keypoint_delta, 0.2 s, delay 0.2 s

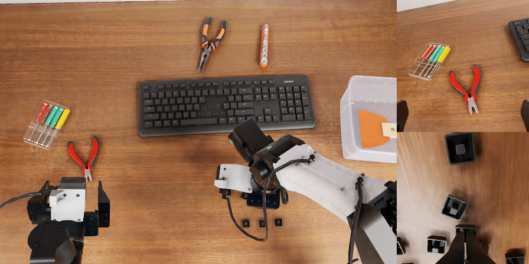R 141 877 196, 1 100 -1, 11 1 99, 4. L -234 763 179, -12 43 90, 98 18 4, 94. Camera 897, 1 93 36, 100 -1 0

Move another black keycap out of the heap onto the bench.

R483465497490501518488498510 L500500500504500500496499500
